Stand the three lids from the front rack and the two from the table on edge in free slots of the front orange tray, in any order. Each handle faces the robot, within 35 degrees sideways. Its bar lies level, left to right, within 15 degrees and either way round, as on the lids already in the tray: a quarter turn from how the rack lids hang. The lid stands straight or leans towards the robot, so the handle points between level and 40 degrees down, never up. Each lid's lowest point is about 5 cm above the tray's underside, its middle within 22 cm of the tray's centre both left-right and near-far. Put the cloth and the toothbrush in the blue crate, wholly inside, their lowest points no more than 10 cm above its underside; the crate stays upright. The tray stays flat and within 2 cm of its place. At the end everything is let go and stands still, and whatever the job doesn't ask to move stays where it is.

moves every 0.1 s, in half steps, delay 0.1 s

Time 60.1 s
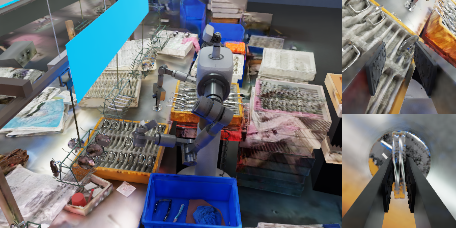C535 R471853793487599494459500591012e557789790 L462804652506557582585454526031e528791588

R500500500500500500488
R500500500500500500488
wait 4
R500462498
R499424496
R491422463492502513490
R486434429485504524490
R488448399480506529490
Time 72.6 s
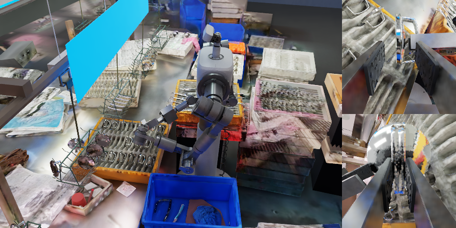C535 R467813669416542467522584550012e611790713 L463807659503557582586456527033e528796575

L502518528500500500466
L501504508500500500466e495502493
L500502500500500500485e494502489
L500500500500502500488
L500500500500502500488
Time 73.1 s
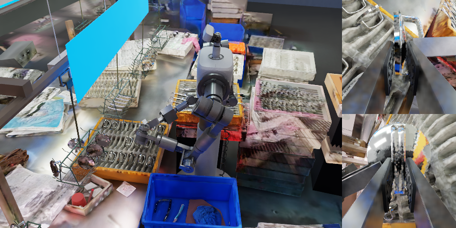C535 R467813669416542467522584550012e611790713 L463811664502557582585456528013e529796576

L502500500500500500488
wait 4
R500500500500500500517
R500500500500500500517
R500500500500500500511
hold
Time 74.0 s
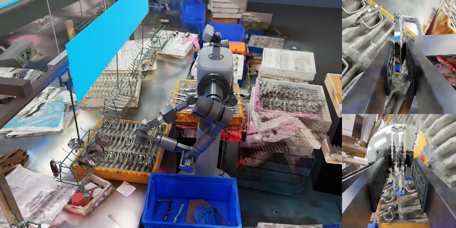C535 R467813669416542467522584550028e611790713 L463811664503557582586456528013e529796576

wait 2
R526486512
R554474525
R540486555503494495500
R514500581507490493500
R493506604511490494500 Le492504483
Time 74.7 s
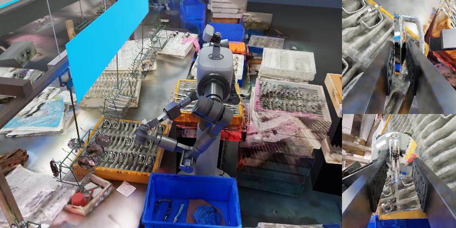C535 R474810674417543465522583551028e617790718 L463811664503557582586456528013e529796576

R487512611513488494500 Le491504479
R482510618513488492500 L504500530483518523490
R478508618515486492500 L511500563466536543490
R474502613517486490500 L511494579459546554490
R469496609518486487500e410512592 L512494583456550557490
